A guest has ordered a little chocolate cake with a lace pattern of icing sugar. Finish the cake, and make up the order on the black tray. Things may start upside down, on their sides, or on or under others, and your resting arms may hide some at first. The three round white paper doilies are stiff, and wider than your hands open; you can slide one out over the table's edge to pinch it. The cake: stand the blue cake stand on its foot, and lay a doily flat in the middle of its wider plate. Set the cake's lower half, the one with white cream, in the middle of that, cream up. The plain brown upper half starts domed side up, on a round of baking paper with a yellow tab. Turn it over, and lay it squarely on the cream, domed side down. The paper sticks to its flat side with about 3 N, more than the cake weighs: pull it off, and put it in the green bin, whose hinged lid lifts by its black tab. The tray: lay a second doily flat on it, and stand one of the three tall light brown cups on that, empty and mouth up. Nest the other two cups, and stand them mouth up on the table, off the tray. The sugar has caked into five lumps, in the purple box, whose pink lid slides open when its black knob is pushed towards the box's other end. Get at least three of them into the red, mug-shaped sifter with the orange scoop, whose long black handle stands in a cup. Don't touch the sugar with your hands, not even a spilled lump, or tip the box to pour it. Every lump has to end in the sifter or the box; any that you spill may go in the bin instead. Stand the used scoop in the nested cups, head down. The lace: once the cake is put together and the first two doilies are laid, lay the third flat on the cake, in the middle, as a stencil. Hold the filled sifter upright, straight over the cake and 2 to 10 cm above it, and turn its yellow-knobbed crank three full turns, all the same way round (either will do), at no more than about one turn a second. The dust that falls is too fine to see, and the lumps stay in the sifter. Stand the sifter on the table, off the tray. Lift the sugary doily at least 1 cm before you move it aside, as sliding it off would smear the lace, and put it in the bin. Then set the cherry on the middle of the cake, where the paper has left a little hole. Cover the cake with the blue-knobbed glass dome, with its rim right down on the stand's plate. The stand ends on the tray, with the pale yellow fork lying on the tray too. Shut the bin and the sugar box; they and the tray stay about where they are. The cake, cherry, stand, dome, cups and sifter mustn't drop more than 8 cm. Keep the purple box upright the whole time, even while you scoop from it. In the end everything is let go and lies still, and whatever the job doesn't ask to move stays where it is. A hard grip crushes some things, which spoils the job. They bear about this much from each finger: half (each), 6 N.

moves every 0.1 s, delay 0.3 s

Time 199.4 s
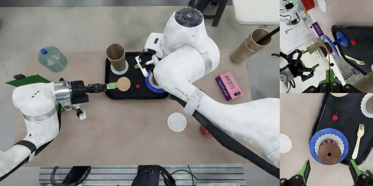C575 R519675319491600496459500591084e586596218 L464676304589541519454579541002e396583192

L449498492514514524498
L450498494515514524498
L450497494515513523498
L450498493515513523498
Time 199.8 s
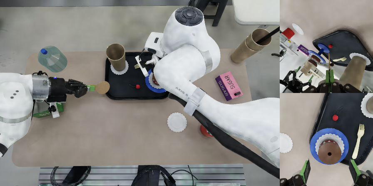C575 R519675319491599495459501591084e586596218 L443675301572567515442547567002e400581182

L449499492515513523498
L450499493515513524498
L449499494515513524498
L449498494515513524498
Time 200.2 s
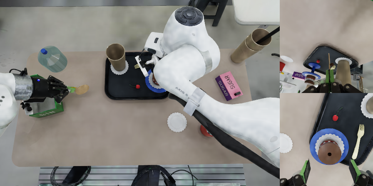C575 R519676319491599495459501591084e586596219 L422675299549585520448510585002e405581173

L448498493515513524498
L448498493516513524498
L448500493516513524498
L448502493516514524498
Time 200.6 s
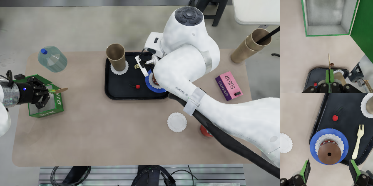C575 R519676319491599495459500591084e586596219 L400674297522592532469475592002e411583164

L468519495510509515498
L486534497505503506498
L499542501
L499539502
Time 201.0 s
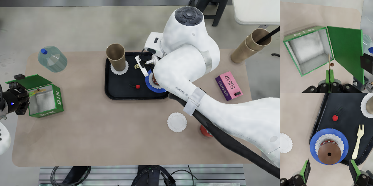C575 R519676319491599495459500591084e586596219 L380678294500587549498451587002e412583160

L501536501
L501534501
L500520501
L499505500
